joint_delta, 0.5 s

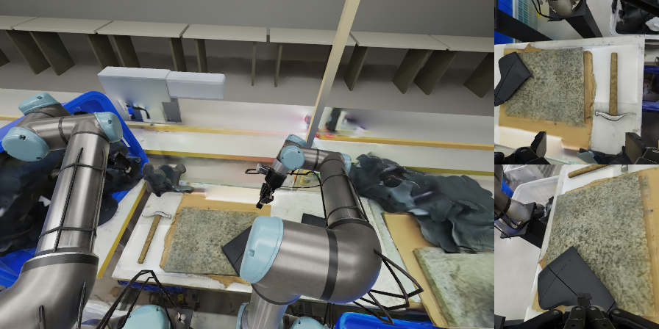R joints 81 -79 97 -76 -72 74, 435 -82 215, -44 39 -81, 90 11 -43, 0. L joints 108 -93 86 -77 -108 19, 399 417 390, 0 -33 -95, 0 95 -33, 87. Camera -47 -42 986, 68 3 -73, 6 -100 2

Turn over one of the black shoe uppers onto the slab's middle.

R321636552542630826501 L500500500500500500501
